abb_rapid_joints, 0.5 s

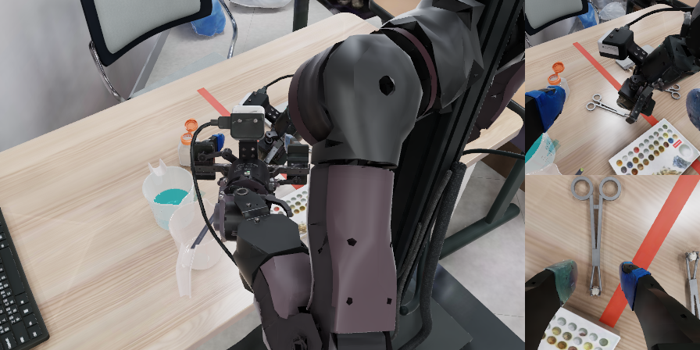R joints 16 -4 -39 75 8 -11 -51, 303 27 59, 40 21 -89, 46 -89 0, 32. L joints 40 -33 -8 119 -21 -28 -4, 220 111 217, 75 -61 -26, -62 -78 2, 94. Camera -241 428 748, 55 -39 -74, -58 -81 0
T_ROB_R: MoveAbsJ [15.9,-4.1,-38.8,75.3,8.1,-11.1,-50.9], vmax, fine, tool0;
T_ROB_R: g_MoveTo 31.9;
T_ROB_L: MoveAbsJ [40.0,-32.9,-7.7,119.0,-20.6,-27.6,-3.9], vmax, fine, tool0;
T_ROB_L: g_MoveTo 93.8;

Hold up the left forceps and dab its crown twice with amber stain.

T_ROB_R: MoveAbsJ [20.3,-3.7,-44.9,69.2,14.1,-15.4,-47.8], vmax, fine, tool0;
T_ROB_R: g_MoveTo 31.3;
